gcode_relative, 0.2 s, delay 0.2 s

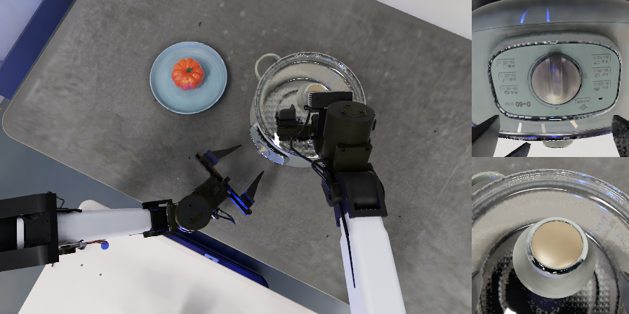R 452 -73 201, 64 31 -70, 46 -89 2, 87. L 316 5 112, 90 -37 -25, 39 92 6, 69. Camera 205 -20 796, 16 8 -98, 43 -90 0

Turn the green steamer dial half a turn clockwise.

T1 G91 G1 X-0.6 Y0.0 Z1.2 A0.2 B0.0 C-0.2 S88.2
T2 G91 G1 X0.6 Y-0.4 Z-0.2 A0.0 B0.0 C0.0 S70.3
